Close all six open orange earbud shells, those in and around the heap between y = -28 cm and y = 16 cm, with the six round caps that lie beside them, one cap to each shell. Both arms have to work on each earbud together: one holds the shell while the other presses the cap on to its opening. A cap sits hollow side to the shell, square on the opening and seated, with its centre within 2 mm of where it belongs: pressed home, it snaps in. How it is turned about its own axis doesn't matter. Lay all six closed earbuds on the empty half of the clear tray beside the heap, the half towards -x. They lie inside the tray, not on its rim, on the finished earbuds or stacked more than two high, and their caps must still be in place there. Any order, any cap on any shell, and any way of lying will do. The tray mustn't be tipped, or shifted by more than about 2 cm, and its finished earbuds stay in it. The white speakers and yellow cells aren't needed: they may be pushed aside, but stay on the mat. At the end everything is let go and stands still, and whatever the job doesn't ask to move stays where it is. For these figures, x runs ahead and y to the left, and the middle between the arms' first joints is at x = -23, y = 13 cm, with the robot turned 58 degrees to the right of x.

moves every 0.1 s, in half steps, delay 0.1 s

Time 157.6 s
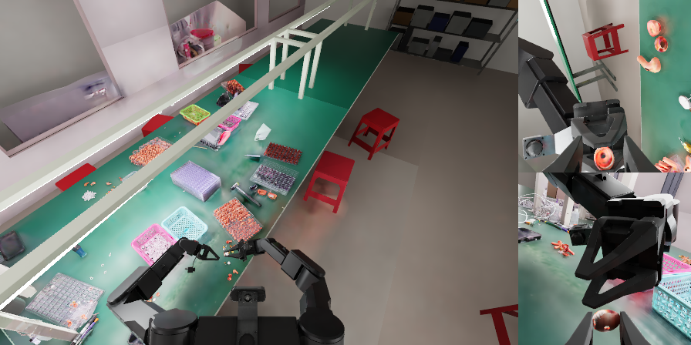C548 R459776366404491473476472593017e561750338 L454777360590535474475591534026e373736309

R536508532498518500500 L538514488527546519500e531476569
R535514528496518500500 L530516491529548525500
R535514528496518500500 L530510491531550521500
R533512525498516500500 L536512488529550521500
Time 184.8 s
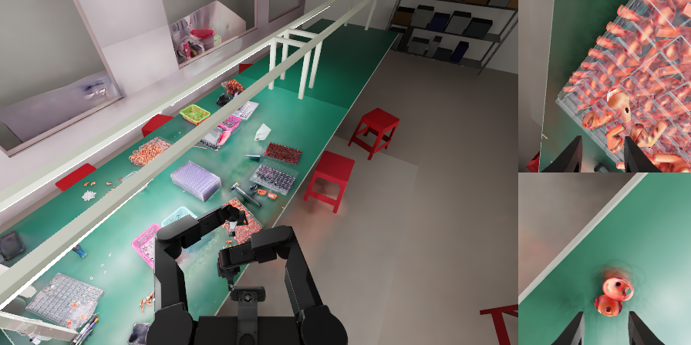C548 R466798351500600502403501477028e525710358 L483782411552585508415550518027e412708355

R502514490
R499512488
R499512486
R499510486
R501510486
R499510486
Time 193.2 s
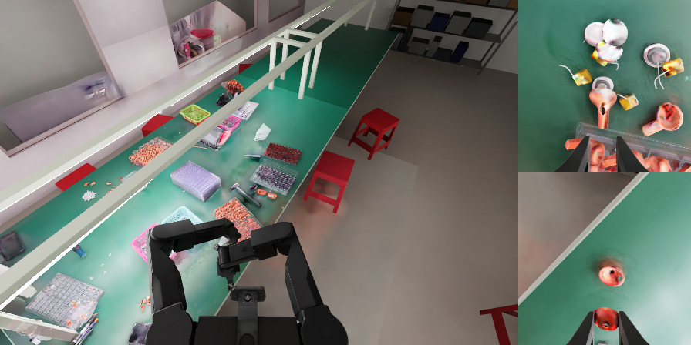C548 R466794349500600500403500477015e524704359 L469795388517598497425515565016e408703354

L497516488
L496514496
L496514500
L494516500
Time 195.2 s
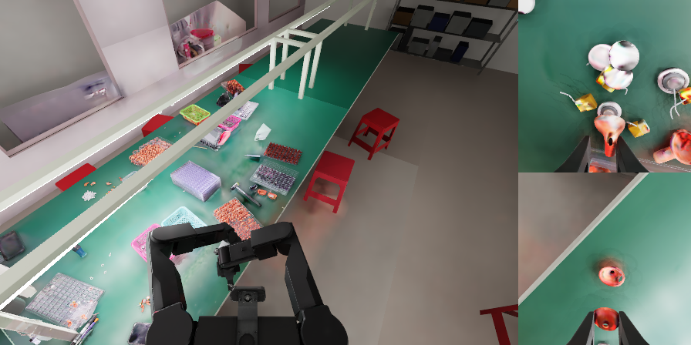C548 R466794349500600500403500477015e524704359 L470799386518598498426514566016e407706353

L494502504
L494500504
L494500502
L496500500
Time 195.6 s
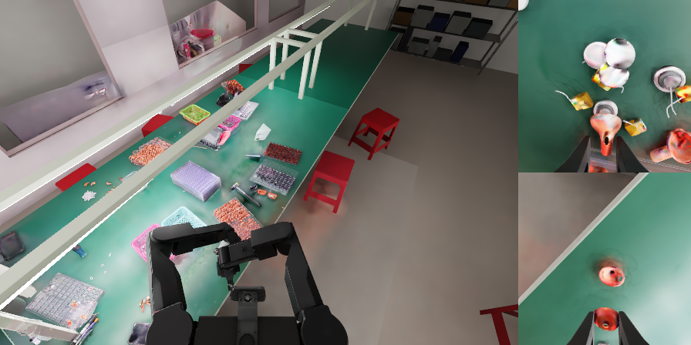C548 R466794349500600500403500477015e524704359 L469799387518598499426514566016e407706353

L496500500
L496500500
L496500500
hold
L498500500500500500495
L498500500500500500495
L498500500500500500493
L500500500500500500494
L500500500500500500495
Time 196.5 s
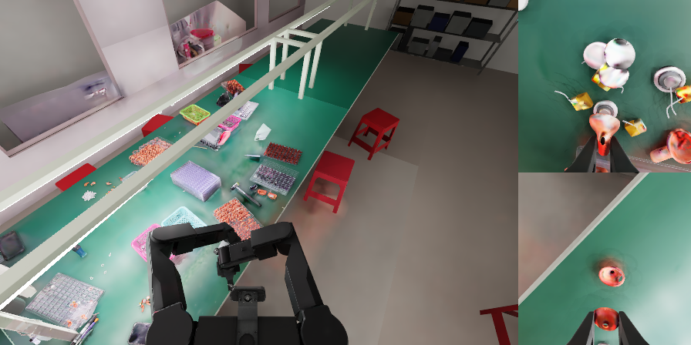C548 R466794349500600500403500477015e524704359 L469799387518598499426514566008e407706353

L500500500500500500495
L498500500500500500495
L500500500500500500495
L498500500500500500505
L498500500
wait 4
L498482500
L496464500
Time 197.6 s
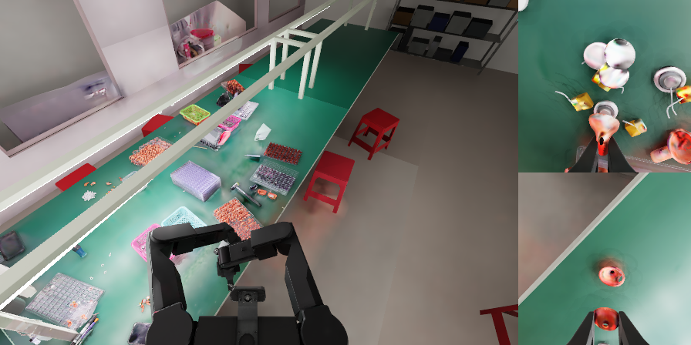C548 R466794349500600500403500477015e524704359 L469799386518598499426514566005e407706353

R500496506491506512500 L496438498500494490500
R500490510483512523500 L500414502501490482500
R519488523477522531500 L500396496499484470500
R525486529472528537500 L502388490498480460500
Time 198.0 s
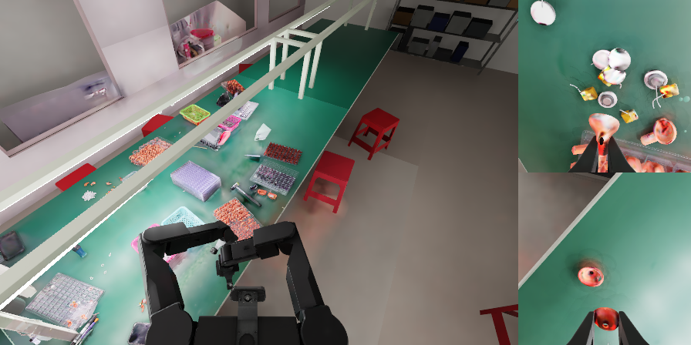C548 R464793349488599493403487481015e529705360 L467791385524597498424520561005e399702350

R523486523466528542500 L495382484498474454500
R517488511462528544500 L491378480496472450500
R518492509462528544500 L493386478498472446500
R519492517464530546500 L493402474498470446500
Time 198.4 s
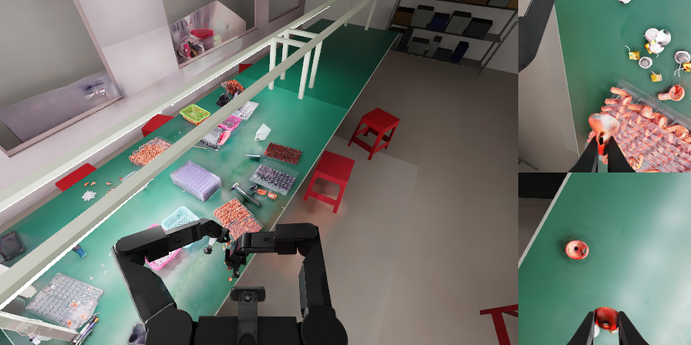C548 R465787354457587476410456503015e551709360 L464770382553585503423547544005e382698338

R521492523462532546500 L490434464492470446500
R523494525462532544500 L488458460492472446500
R523496529462532544500 L486482465492472446500
R521496529462532544500 L484496467490472448500
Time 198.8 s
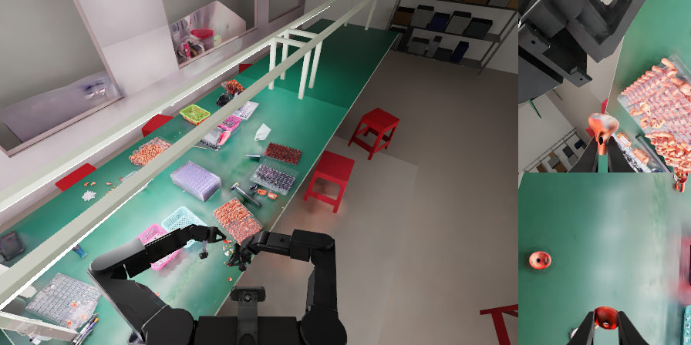C548 R465783356430563467429435528015e566718355 L462757378577562514437572528005e370700324

R523498529464532544500 L485522469490470448500
R525498529464532544500 L485536471490470448500
R527502527464530540500 L481560473486470453500
R525504527468528536500 L475568483488470459500e504578466
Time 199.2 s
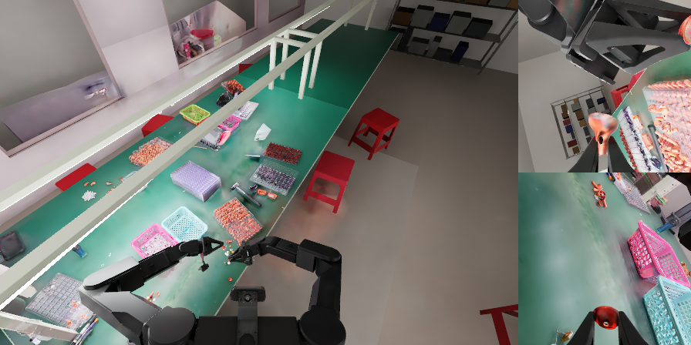C548 R466777361407521471465428559015e574732346 L459760371592525531469594512005e364711312

R523504525471524531500 L478560491490476466500e511572473
R523504521475522527500e514556455 L488550497493480470500
R509510514485516515500e505542468 L500534504497484476500
R494510502490508508500 L500532502495488482500
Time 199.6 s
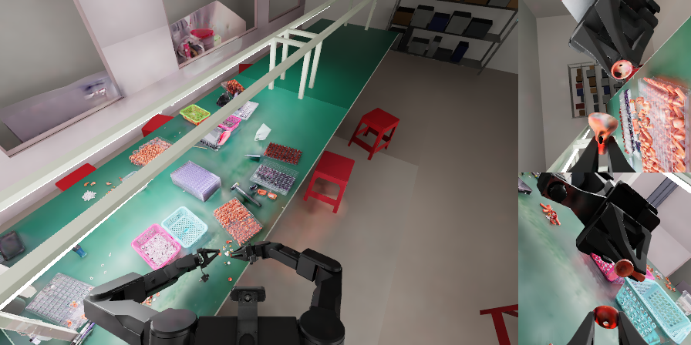C548 R467775365402498481488434574015e576741340 L454770367590508543489599505005e365722307

R486506499494504502500 L502522504495490486500
R478502495 L504516508498492490500
R481502489 L512504509500496492500
R488504491 L516500509500498494500
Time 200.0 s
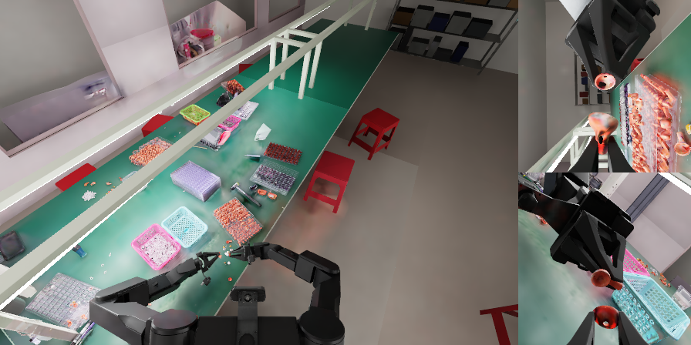C548 R465776366401495485492436576015e574744339 L454775366587501549497600503005e367728306

R494506492 L514496509
R498506492 L508496508
R500506494 L506496508
R502508494 L506496508
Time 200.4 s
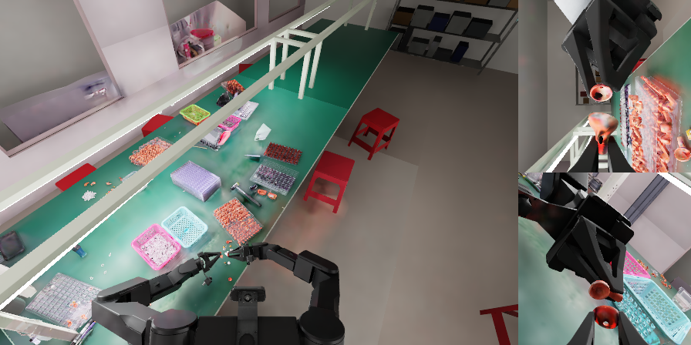C548 R464775365401495485492436576015e573744339 L455775367587501549498600503005e368729307

R502508494 L506496508
R500508494 L506496508
R500506496 L504498506
hold
hold
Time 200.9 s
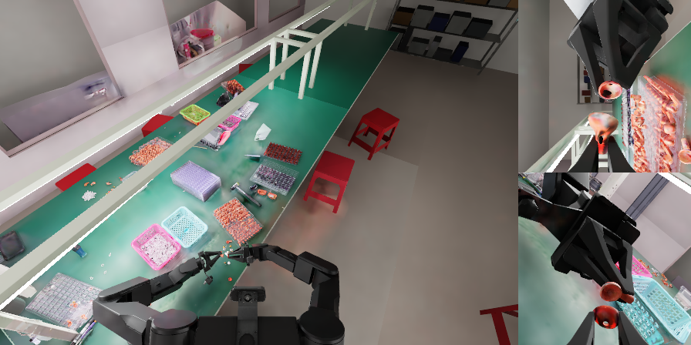C548 R464776365401494486492437577015e573745338 L456775367587499549499600503005e368729307

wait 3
R494498500
R486496503
R484494503
R486494501
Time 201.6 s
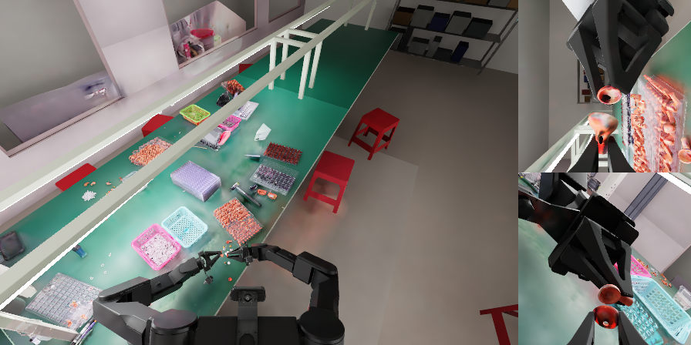C548 R462776365401494486493437577015e572746338 L456775368587499550499600503005e368729307

R494496502
R496496504
R496496504
R494496502
